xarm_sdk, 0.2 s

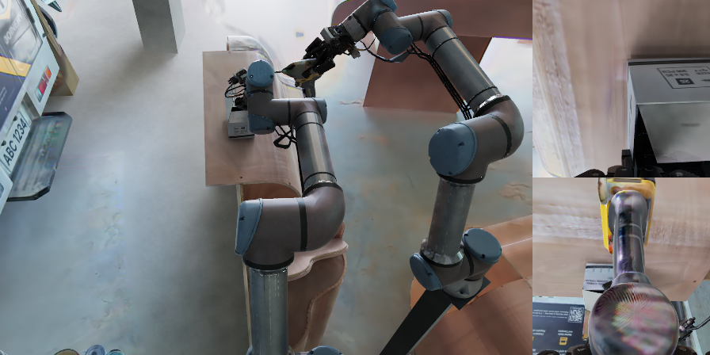R 690 -142 502, 30 71 -64, -92 39 1, 52. L 785 -6 340, 49 -22 -85, 48 88 5, 4. Camera -133 596 1272, 52 -38 -77, -58 -82 1
right.set_servo_cartesian([689.8, -142.4, 501.8, 179.2, 49.9, -113.7])
right.set_gripper_position(503)
left.set_servo_cartesian([784.9, -6.3, 339.7, 176.6, 32.0, 149.6])
left.set_gripper_position(37)

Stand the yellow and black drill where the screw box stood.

right.set_servo_cartesian([689.8, -142.4, 501.8, 179.3, 49.9, -113.7])
right.set_gripper_position(110)
left.set_servo_cartesian([784.3, -8.7, 334.7, 176.6, 31.8, 149.1])
left.set_gripper_position(182)
